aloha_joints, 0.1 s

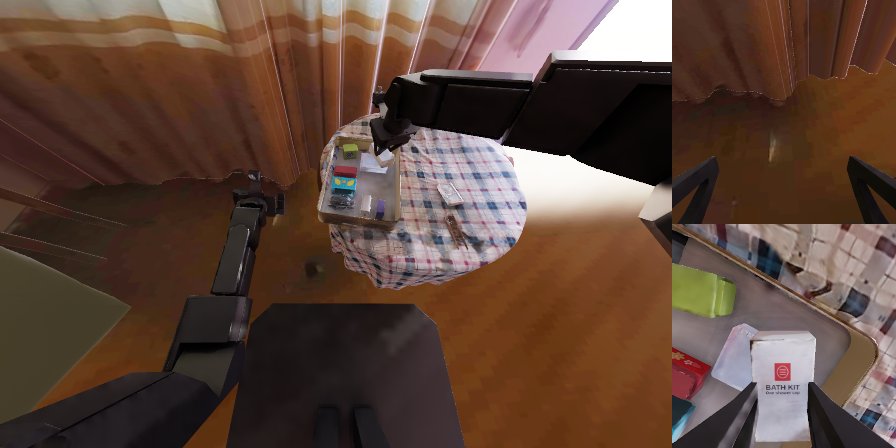R joints -79 25 94 -80 -88 -35 66, 665 -106 59, 20 7 -98, 36 -93 0, 34. L joints 7 -8 -1 87 1 1 -34, 616 265 -82, 86 8 -51, 1 -99 -14, 99. Torso joints 240. Base. Camera 219 28 418, 50 0 -87, 0 -100 0
[0.116, -0.148, -0.018, 1.512, 0.009, 0.016, -0.596, 0.99, -1.385, 0.430, 1.639, -1.396, -1.545, -0.612, 1.146, 0.34, 0.240, 0.000, 0.000, 0.000]

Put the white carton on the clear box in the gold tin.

[0.116, -0.148, -0.018, 1.512, 0.009, 0.016, -0.596, 0.99, -1.382, 0.430, 1.641, -1.392, -1.544, -0.612, 1.145, 0.33, 0.240, 0.000, 0.000, 0.000]
